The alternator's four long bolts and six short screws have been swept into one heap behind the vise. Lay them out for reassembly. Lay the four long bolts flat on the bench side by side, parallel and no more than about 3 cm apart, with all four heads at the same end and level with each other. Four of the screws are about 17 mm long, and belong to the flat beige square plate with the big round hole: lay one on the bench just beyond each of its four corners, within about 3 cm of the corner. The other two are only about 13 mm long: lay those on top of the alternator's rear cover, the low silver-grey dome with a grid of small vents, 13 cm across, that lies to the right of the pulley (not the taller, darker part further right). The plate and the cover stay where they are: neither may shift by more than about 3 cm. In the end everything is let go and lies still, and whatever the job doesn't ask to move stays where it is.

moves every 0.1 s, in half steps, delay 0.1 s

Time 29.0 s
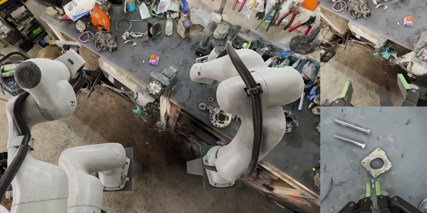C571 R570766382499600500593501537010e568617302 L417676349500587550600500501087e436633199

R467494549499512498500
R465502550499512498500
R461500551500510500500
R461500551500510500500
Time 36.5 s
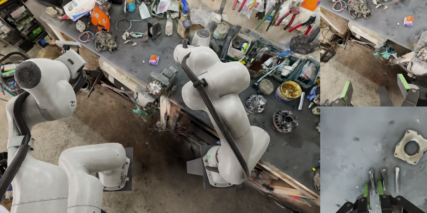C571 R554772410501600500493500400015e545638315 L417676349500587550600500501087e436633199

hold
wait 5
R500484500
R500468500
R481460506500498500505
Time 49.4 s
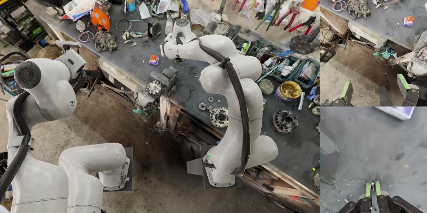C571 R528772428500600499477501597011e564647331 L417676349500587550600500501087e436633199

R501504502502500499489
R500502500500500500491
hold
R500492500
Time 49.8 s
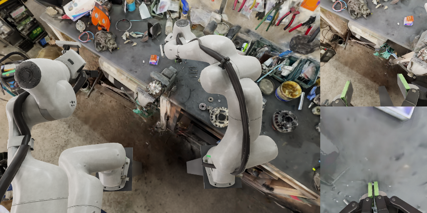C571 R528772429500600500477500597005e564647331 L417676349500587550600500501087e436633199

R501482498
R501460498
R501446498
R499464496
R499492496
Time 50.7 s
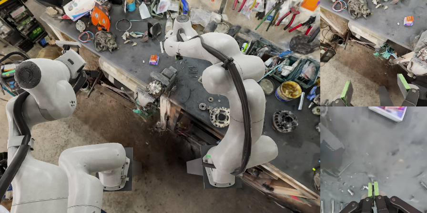C571 R528765428501600500477500597005e565643329 L417676349500587550600500501087e436633199

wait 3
R518500476501496502496
R535500454501492502496
R547498440502490501496
R543498441502488499496
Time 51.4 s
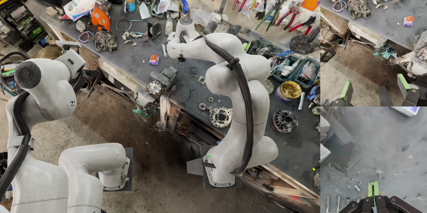C571 R533765423500600499473501596005e567639326 L417676349500587550600500501087e436633199

R540500444500488500496
R542502446500490500496
R543500448502490499496
R540500444502490499496
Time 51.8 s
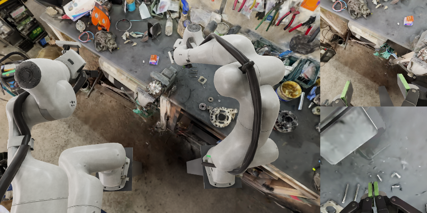C571 R542765411500600499465501594005e572630320 L417676349500587550600500501087e436633199

R539500443502490499496
R544500445501488502496
R544500445502488501496
R537502449502490501496
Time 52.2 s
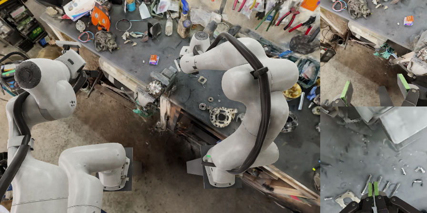C571 R550765399500600499458501591005e575624313 L417676349500587550600500501087e436633199

R521500467
R516510477500496500496
R516516483500494500496
R517518478
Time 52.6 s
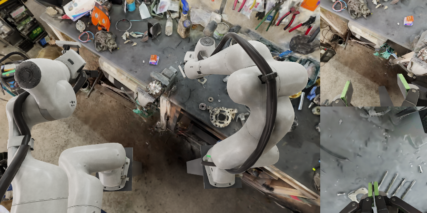C571 R555766392500600500453500588005e578621309 L417676349500587550600500501087e436633199

R514514483502496499496
R508506491
R504508499
R501512504
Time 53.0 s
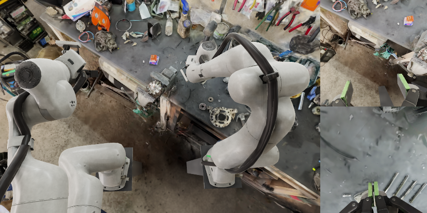C571 R558768389500600500451500587005e578621309 L417676349500587550600500501087e436633199

R501518504
R501516504
R501512504
R499512504
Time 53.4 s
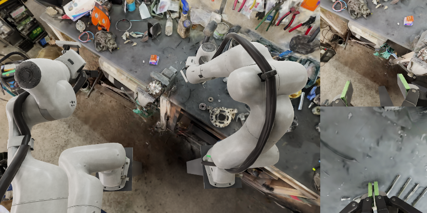C571 R558771389500600500451500587005e578622311 L417676349500587550600500501087e436633199

R499510504500500500514
R501506504500500500506
R501500504500500500505
hold
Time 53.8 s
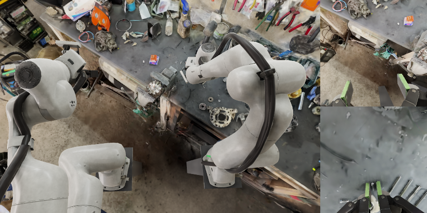C571 R558772389500600500451500587012e578623312 L417676349500587550600500501087e436633199

hold
hold
R501484502
R501468502
R488460516500494500500
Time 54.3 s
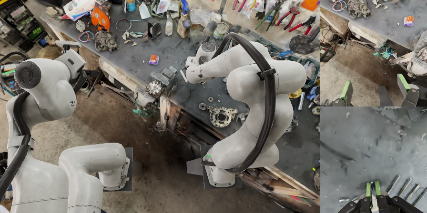C571 R558771390500600500451500587010e578622312 L417676349500587550600500501087e436633199

R476464532500488500500
R466484548500486500500
R466494554499484498500
R464504556499484498500
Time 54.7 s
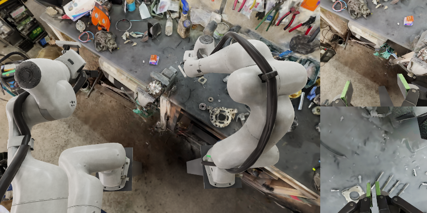C571 R553764397500600500444500583010e578622311 L417676349500587550600500501087e436633199

R463502557500486500500
R479500535500492500500
R483502528500492500500
R481500528499490498500
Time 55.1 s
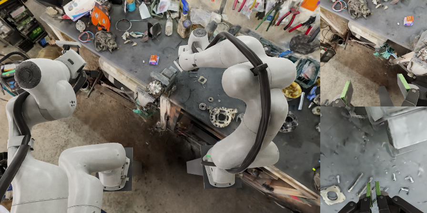C571 R547764406500600500437500577010e576627317 L417676349500587550600500501087e436633199

R475502536500492500500
R486502523
R492502515500496500500
R492500515499494498500
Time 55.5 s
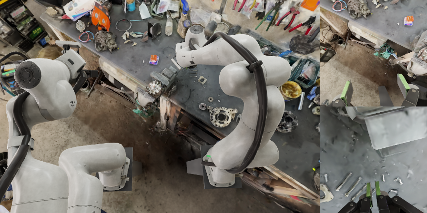C571 R543765411499600500433500574010e575630320 L417676349500587550600500501087e436633199

R489500520
R490502515500496500500
R491502513
R491502513500496500500
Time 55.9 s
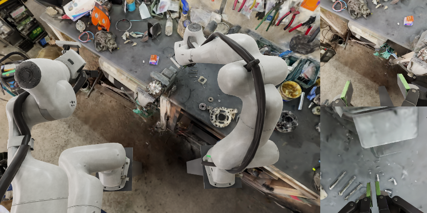C571 R541764414500600500431500572010e575632322 L417676349500587550600500501087e436633199

R492502515
R493502512
R497500505
hold
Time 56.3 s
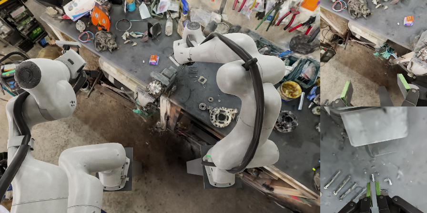C571 R540765416499600500429500571010e574633323 L417676349500587550600500501087e436633199

hold
hold
R500516500501496498500
R500532500
R499540502
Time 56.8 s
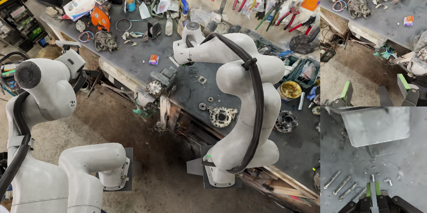C571 R540766416500600500428500570010e574634324 L417676349500587550600500501087e436633199

R500534506
R500518506
R499512504
R499506504500500500490
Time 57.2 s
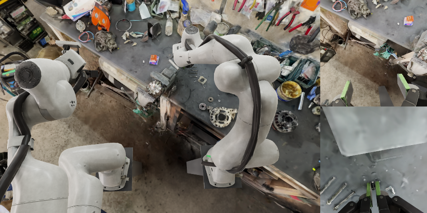C571 R539772416500600500428500570010e573637327 L417676349500587550600500501087e436633199

R501504504500500500490
R499502502500500500492
R500502500500500500494
R500492500500500500494
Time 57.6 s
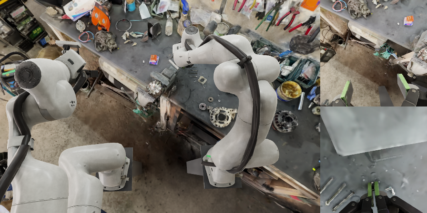C571 R540772417500600500428500570006e573637327 L417676349500587550600500501087e436633199

R499480498500500500494
R499460498
R499448496
R501468496
R501492498
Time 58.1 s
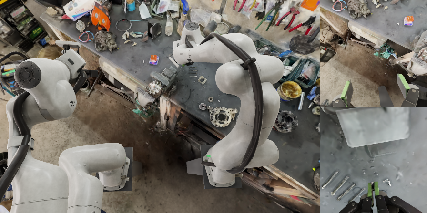C571 R539765417501600500428500570006e574634324 L417676349500587550600500501087e436633199

R499508498
hold
hold
hold
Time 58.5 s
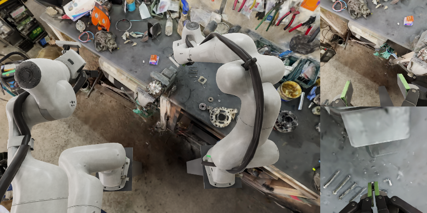C571 R540765416501600500428501570006e575633323 L417676349500587550600500501087e436633199

R524498489501490502494
R548498480501482502494
R564498471501480502494
R559500472500480500494
R552500472500480500494
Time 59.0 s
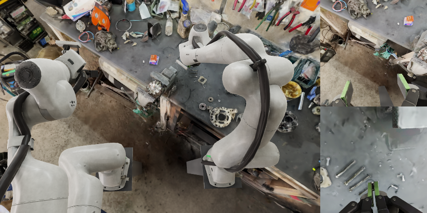C571 R549764412500600500420500560006e579630321 L417676349500587550600500501087e436633199

R555500473502480499494
R557502473502480499494
R553504474500482500494
R533502484500490500494
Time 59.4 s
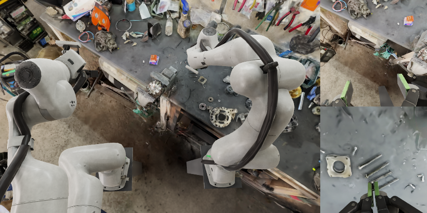C571 R561765407500600500412500548006e583627317 L417676349500587550600500501087e436633199

R524508489500490500494
R517514489500488500494
R524518489500490500494
R523516493502492499494
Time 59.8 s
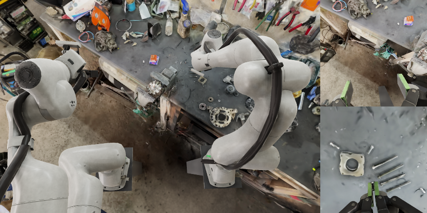C571 R566767404500600500409500541006e586626316 L417676349500587550600500501087e436633199

R507516496
R500516500
R499516502
R501514504
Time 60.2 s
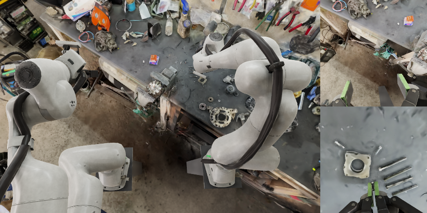C571 R568769404500600500408500538006e587627317 L417676349500587550600500501087e436633199

R501514502
R501514502
R501510502500500500514
R501504504500500500505
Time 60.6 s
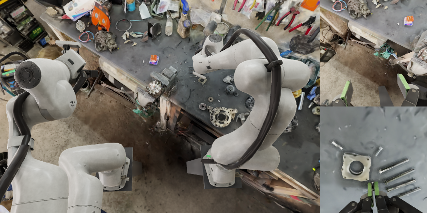C571 R568772404500600500408500538006e587628319 L417676349500587550600500501087e436633199

hold
R500502500500500500495
hold
hold
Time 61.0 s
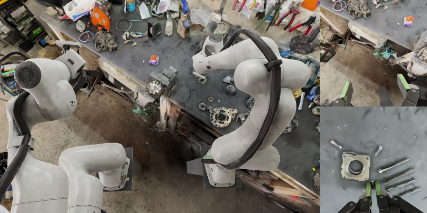C571 R568772404500600500408500538011e587628319 L417676349500587550600500501087e436633199

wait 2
R501486502
R500468500
R485458513500492500506
R467460524498484501506
R452482541498482501506
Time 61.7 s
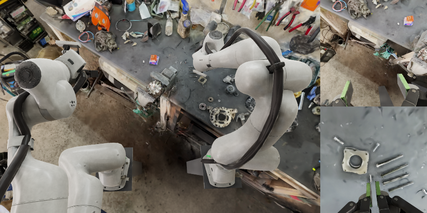C571 R566766406500600501406500534013e586627317 L417676349500587550600500501087e436633199

R451494548498480499500
R450502548499480498500
R451500546500480500500
R472498527498488501500
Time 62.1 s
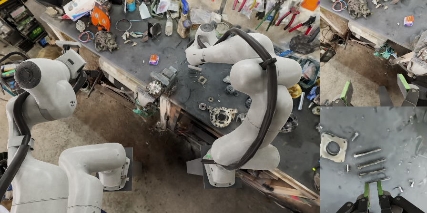C571 R555765415500600501402500520017e584631322 L417676349500587550600500501087e436633199

R478500523498492499500
R474498526499488498500
R465500531500488500500e505526524
R482500518500494500500e515520516
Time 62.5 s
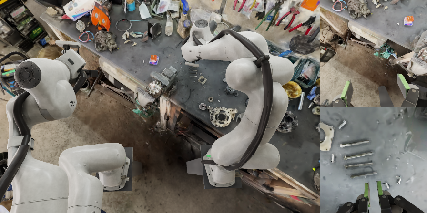C571 R549765421500600500401500511017e583635326 L417676349500587550600500501087e436633199

R494500514500496500500
R489498512500494500500
R479498513498494499500
R487500512499496498500
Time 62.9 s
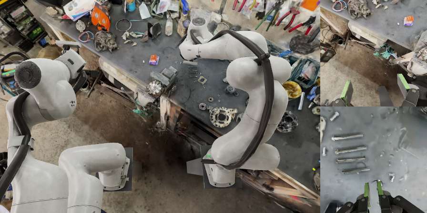C571 R546765424499600500400499507017e584638328 L417676349500587550600500501087e436633199

R493500512500496500500
R491500511500494500500e511514509
R489498512e514516511
R491498511500498500500
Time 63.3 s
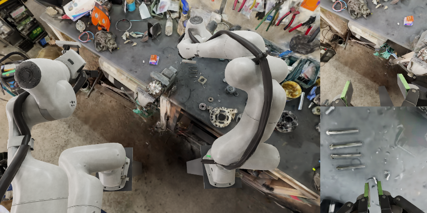C571 R544765426500600500400500503017e584640330 L417676349500587550600500501087e436633199

R495500506
hold
hold
hold
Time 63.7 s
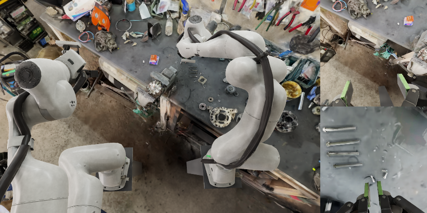C571 R543765427499600500400499503017e585642331 L417676349500587550600500501087e436633199

hold
R502514499499490498500
R502530499499482498500
R498538501498488501500
R497530505
R501516504e517518509
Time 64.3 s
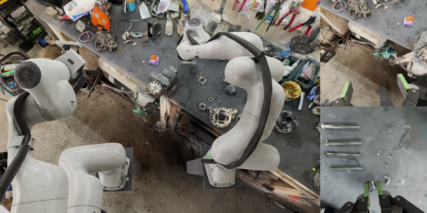C571 R543771427500600499400500495017e586645333 L417676349500587550600500501087e436633199

R501510502e519514507
R500506500500500500483
R500502500500500500483
R498502499500500500486
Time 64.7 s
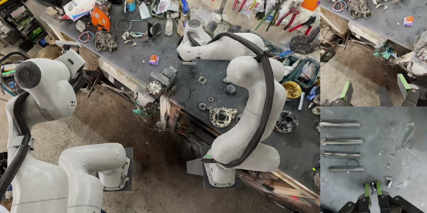C571 R543772427500600500400500494010e588647334 L417676349500587550600500501087e436633199

R500502500500500500495
R502490499
R502480499
R501460498e517484489
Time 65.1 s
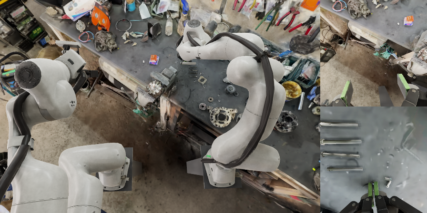C571 R543772427500600500400500495005e588647334 L417676349500587550600500501087e436633199

R498448494e521478486
R503466495
R503490495
R496506495
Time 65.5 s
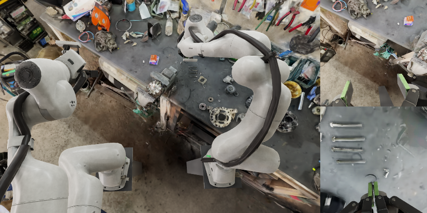C571 R543764427500600500400500495005e591644332 L417676349500587550600500501087e436633199

hold
hold
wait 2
R520500482500504500496
R540500465500510500496
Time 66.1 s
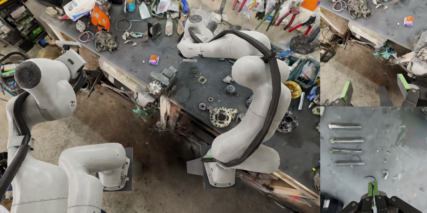C571 R544765426500600499400500495005e591643331 L417676349500587550600500501087e436633199

R555500453500510500496
R551498454500510500496
R545500454500510500496
R545498455501510502496
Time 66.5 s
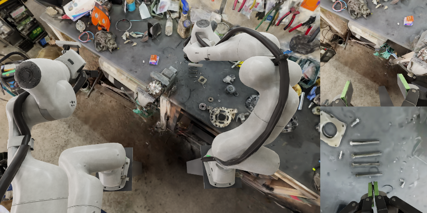C571 R554765418501600499400501502005e595637326 L417676349500587550600500501087e436633199

R549498454501510502496e532472468
R547498455501510502496e530474468
R547500455500510500496
R547500455502510499496
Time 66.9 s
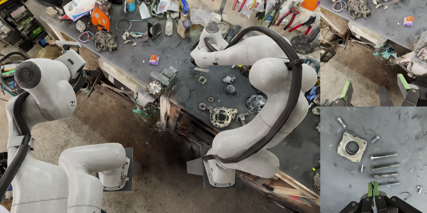C571 R564765409500600499401500510005e600631320 L417676349500587550600500501087e436633199

R545498455500510500496
R547498455501510502496
R548500457501510502496
R542502458501508502496
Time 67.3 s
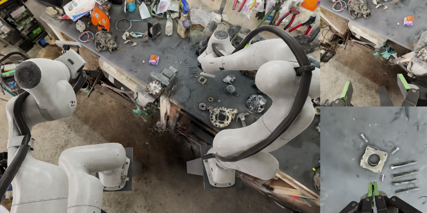C571 R575765401501600500402501518005e602626313 L417676349500587550600500501087e436633199

R525502472
R517508480500504500496
R516514483500506500496
R520516482
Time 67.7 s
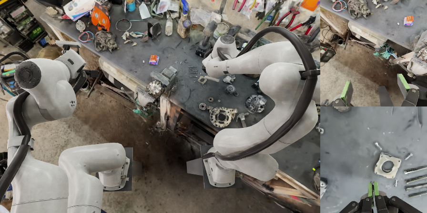C571 R581766395500600500402500522005e603623310 L417676349500587550600500501087e436633199

R516514485500504500496
R508506491
R501508498
R501512502e512508507
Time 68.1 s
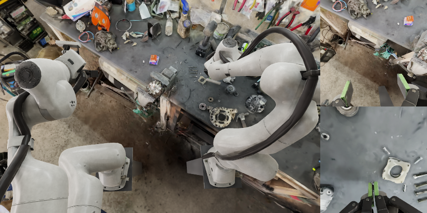C571 R583768393500600499403500525005e604624310 L417676349500587550600500501087e436633199

R501518502e515512510
R499516502
R499512502
R498510501
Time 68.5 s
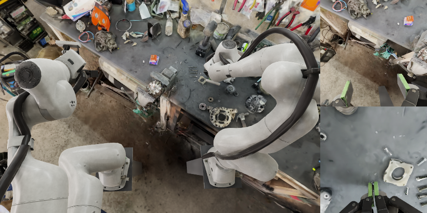C571 R583771393500600499403500525005e606625311 L417676349500587550600500501087e436633199

R499510502500500500514
R499506502501500502506
R501502502500500500505
hold
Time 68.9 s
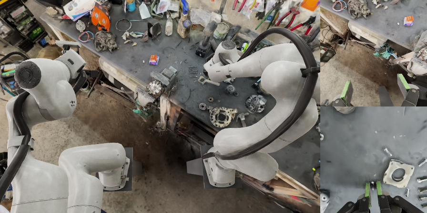C571 R583772393500600500403500525012e606626312 L417676349500587550600500501087e436633199

hold
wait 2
R498484501
R498468501
R483458511500502500500
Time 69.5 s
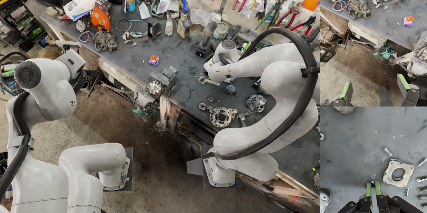C571 R583771393500600500403500525010e606626312 L417676349500587550600500501087e436633199

R468462520501504502500
R451480531501504502500
R450492536498506501500
R447502539498506501500
